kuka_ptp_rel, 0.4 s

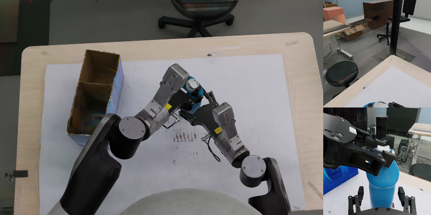R joints -14 7 -6 -101 0 6 21, 462 -92 160, 85 48 -21, 49 -87 0, 69. L joints -18 10 36 -106 -15 51 -7, 470 -81 246, 62 -62 -47, -71 -71 0, 32. Camera 110 16 1169, 32 -2 -95, -6 -100 0

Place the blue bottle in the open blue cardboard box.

R: PTP_REL {A1 -10.22, A2 4.53, A3 4.91, A4 -6.03, A5 4.49, A6 -4.12, A7 2.31}
R: GRIP(69.3)
L: PTP_REL {A1 -1.23, A2 2.53, A3 -1.21, A4 -1.85, A5 -1.60, A6 1.59, A7 -3.19}
L: GRIP(0.0)
